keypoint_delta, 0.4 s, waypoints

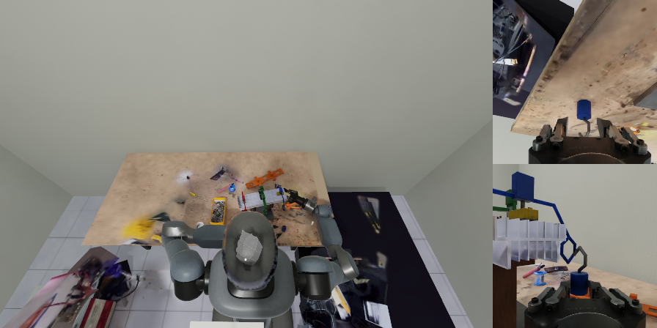R 184 1156 693, -83 0 55, 55 0 83, 26. L 163 1200 439, 68 64 35, -45 0 89, 43. Camera 1254, -2 78 62, 100 3 0

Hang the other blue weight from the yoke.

R500500500514500521485500478 L537538512480499520499499520
